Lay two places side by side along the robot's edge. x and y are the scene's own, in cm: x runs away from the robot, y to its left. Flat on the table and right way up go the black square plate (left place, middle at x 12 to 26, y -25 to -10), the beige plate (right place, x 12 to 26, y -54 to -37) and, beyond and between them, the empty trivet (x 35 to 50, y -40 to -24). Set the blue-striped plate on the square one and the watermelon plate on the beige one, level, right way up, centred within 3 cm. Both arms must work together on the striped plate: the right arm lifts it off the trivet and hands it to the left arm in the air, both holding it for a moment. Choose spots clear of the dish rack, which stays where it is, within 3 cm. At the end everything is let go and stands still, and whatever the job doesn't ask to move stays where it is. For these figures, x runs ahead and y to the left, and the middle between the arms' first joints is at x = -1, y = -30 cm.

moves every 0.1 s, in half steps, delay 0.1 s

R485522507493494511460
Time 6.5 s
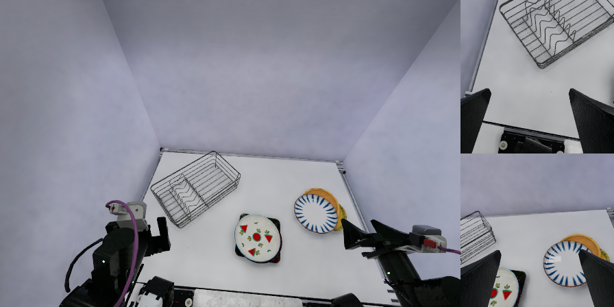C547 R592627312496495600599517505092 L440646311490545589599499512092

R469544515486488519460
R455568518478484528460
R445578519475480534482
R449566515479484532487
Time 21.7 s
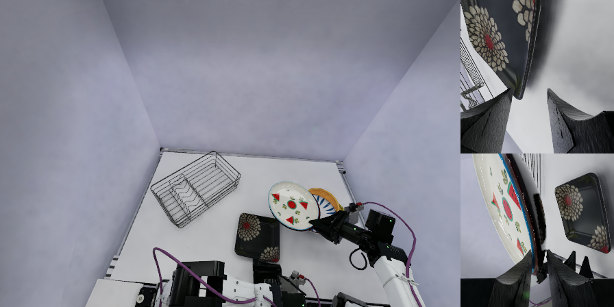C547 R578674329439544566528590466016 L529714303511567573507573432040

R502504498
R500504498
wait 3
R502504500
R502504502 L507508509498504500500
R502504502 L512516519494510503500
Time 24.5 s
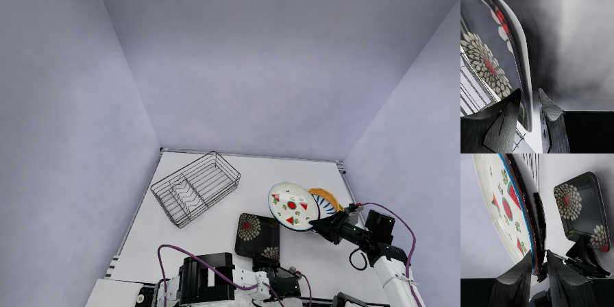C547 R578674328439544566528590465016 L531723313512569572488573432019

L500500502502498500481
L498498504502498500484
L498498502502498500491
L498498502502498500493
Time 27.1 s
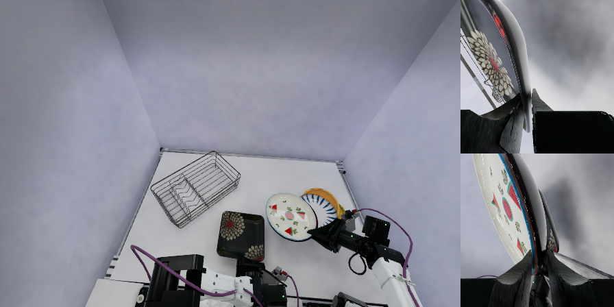C547 R578685320438552558534585460016 L509709308505563578492578438007

R464526413486476517490 L440456497526496494494
R460522409488474521490 L438466498526496494494
R457522405488474523490 L433474496526498496494
R455532400484474524490 L450490501524500494494
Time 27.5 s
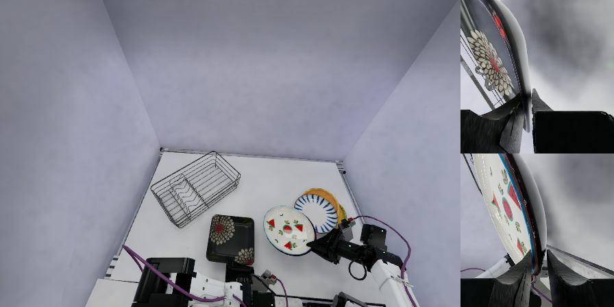C547 R577693312436557551541582460016 L499711304503562578494578438007

R453536400482476526490 L470502507521500492494
R456532410482480526490 L487506511521502490494
R466540435488484519490 L501510508515502491494
R476546458495486512490 L506514503509502493494
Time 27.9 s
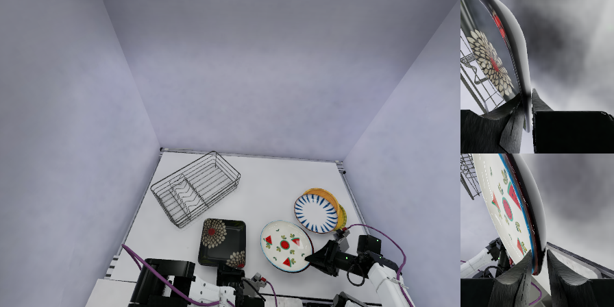C547 R576703303432560543546580462016 L494717303502562578496578438007

R486548473501490506490 L506514499506504495494
R490548483500494504490 L502516496500504498494
R491542487498496504490 L497516492498504500494
R491536487495498507490 L497514492496504502494
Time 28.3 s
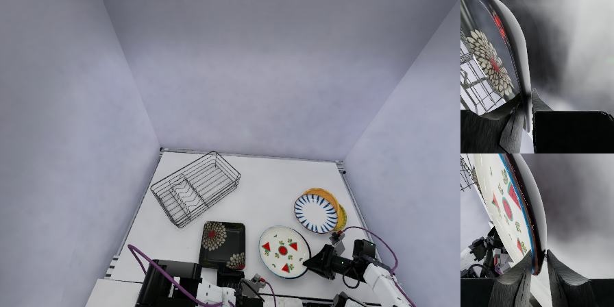C547 R577711303434560545552580470016 L494722302502565576498576435007

R488530483491500509490 L497510492498502502494
R484520477489500509490 L495512492496502504494
R480516474487500511490 L495510492
R479518470483500512490 L495508492496502502494
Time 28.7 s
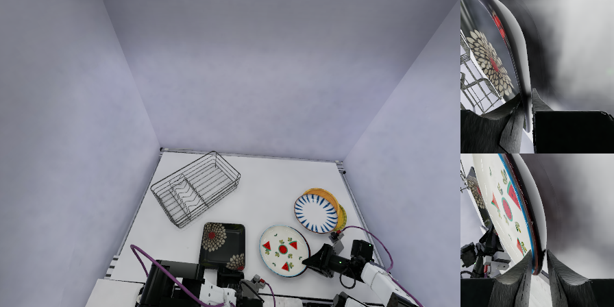C547 R578715306436560548555580474016 L494722302502564577498577436007

R481522468481500512490 L495506490494504503494
R481520466477502512490 L497506490494504503494
R478522460475502512490 L495506490494504503494
R478526456473502512490 L495506490494504503494
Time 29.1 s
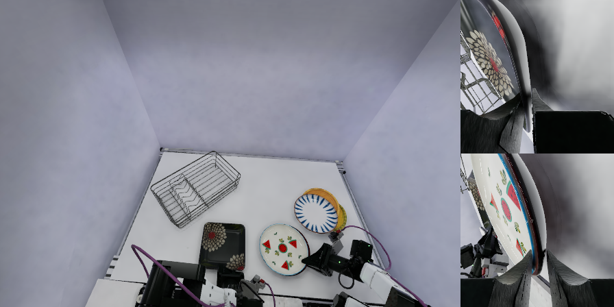C547 R578716307435558550554581477016 L494722302502564577497577436007

R478526454471502513490 L495506490494502503494
R478524454471500513490 L495506492494502503494
R478520454471500511490 L495504492494502503494
R480518452471500511490 L495504492
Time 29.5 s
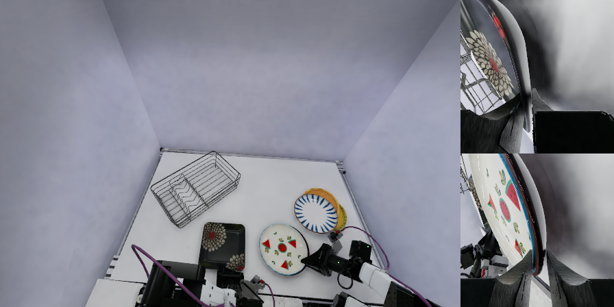C547 R578718307434557550553582477016 L494723302502564577497577436007

R480516452471502509490 L497504494
R480516452471500509490 L499502494
R480516452471500509490 L499502494
R482512455473500508490 L500502496
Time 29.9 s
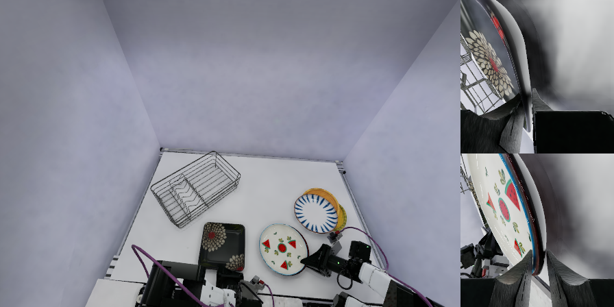C547 R577718306434557549552582476016 L494723302502564577496577436007

R484510459474500506490 L502502496
R487508465478500506490 L502504496
R489506471480500504490 L502504496
R494504478486500503490 L502504496
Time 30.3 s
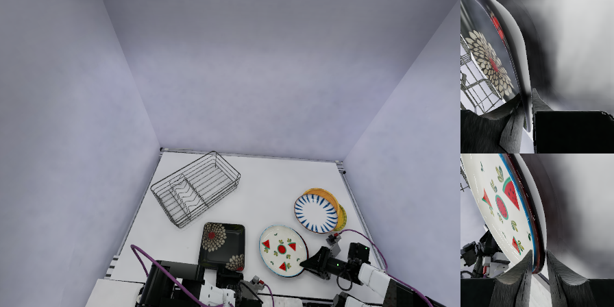C547 R576719303433558546550581471015 L493723302503564577496577436007

R497504484490500501490 L502504496
R497502490494500501490 L502504496
R500502496 L502502496
L502502496
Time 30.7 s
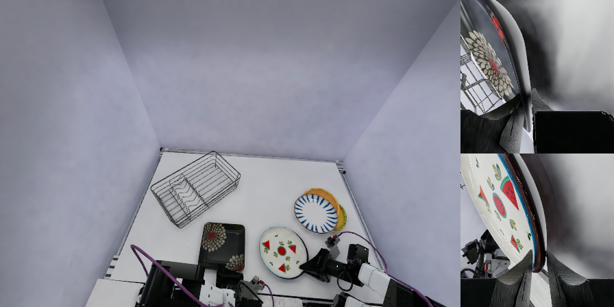C547 R575719301432559543549581467015 L493723302503564577496577436007

L502502496
L502502498
L502502498
R509502511506500495515 L499480514514500501514
R516500523513500491515 L499456530530500501513
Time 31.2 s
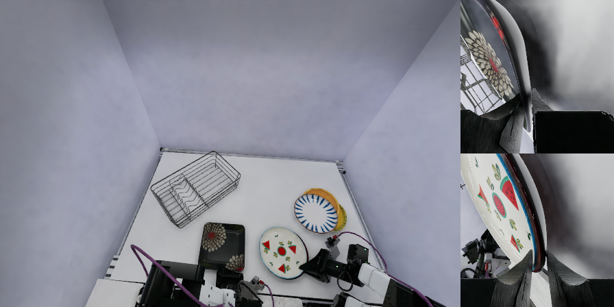C547 R575719301432559543549581467015 L493723302503565576496576435007

R522498522513500491514 L499444536538502501511
R528494522517500488500 L500432540546502500500
R542478502511500491500 L502418522544504498500
R553464483505498493500 L503402506544506498500
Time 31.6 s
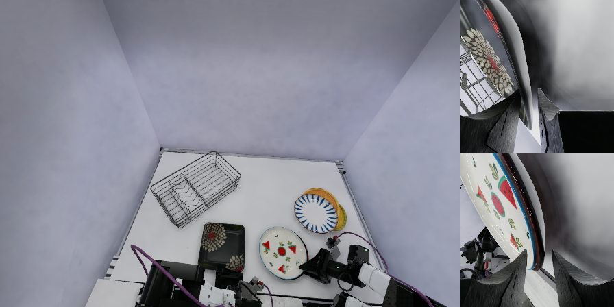C547 R577719300433560544550580467029 L492722301500564577492576436018

R573454487507500489500 L517388488539508492500
R579456487509502487500 L531382483537512485500
R561466488507500489500 L528394495537510483500
R557470505505510491500 L525388510535520491500
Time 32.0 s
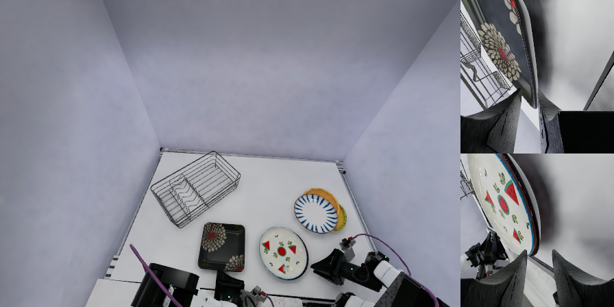C547 R589713300438561550550579465029 L494713293506563577491577437018

R556472523502520496500 L524378522536532499500
R549478528502520496500 L527388530534530499500
R560478545502530496513 L535380535534538501524
R565478554502538496513 L540378541535544505524
